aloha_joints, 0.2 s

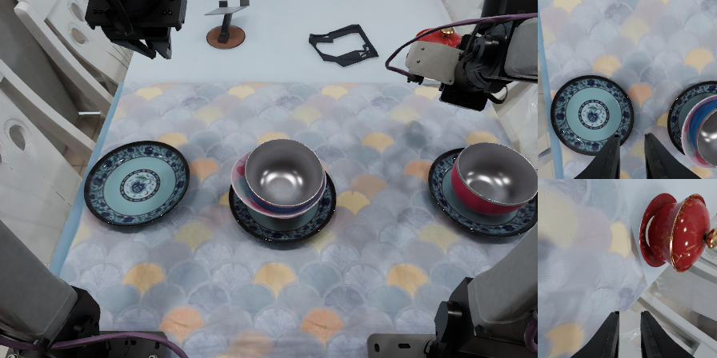R joints -11 96 56 -5 3 -82, 434 -323 116, 68 -18 -71, 66 -27 70, 13. L joints -17 94 98 -78 -4 -14, 337 143 247, 29 -1 -96, -3 -100 0, 15. Camera -86 -9 553, 58 2 -82, 1 -100 -1
[-0.291, 1.647, 1.716, -1.356, -0.071, -0.246, 0.17, -0.196, 1.682, 0.979, -0.091, 0.045, -1.434, 0.15]

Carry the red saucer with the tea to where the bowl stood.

[-0.241, 1.685, 1.799, -1.455, -0.066, -0.254, 0.17, -0.204, 1.763, 0.997, 0.035, 0.017, -1.541, 0.14]
